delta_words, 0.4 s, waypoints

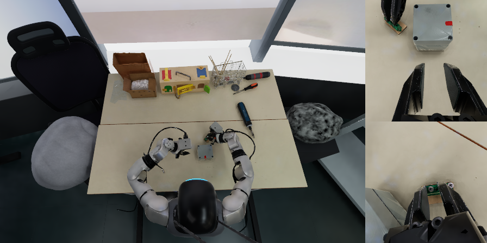R 142 1007 358, -61 72 33, 49 2 87, 16. L 23 941 258, 67 74 4, 7 0 -100, 25. Camera 1040, -1 91 41, 100 1 0

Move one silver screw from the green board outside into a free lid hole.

R close 14 L right 0 open 1
